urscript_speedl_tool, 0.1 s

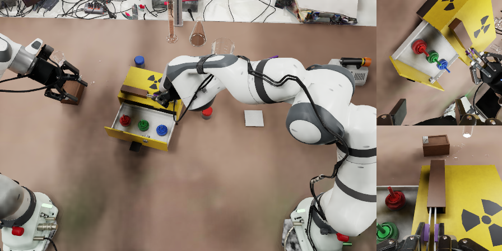R -106 1037 636, -69 70 18, 26 0 97, 20. L -362 912 575, 75 64 -15, 61 -59 53, 65. Camera 1184, 2 90 44, 100 -2 0

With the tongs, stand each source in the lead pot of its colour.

speedl(in_tool([0.019, 0.001, 0.022, 0.00, 0.00, 0.00]), a=5) # right
rq_move(227) # right
speedl(in_tool([0.000, 0.000, 0.000, 0.00, 0.00, 0.00]), a=5) # left
rq_move(69) # left
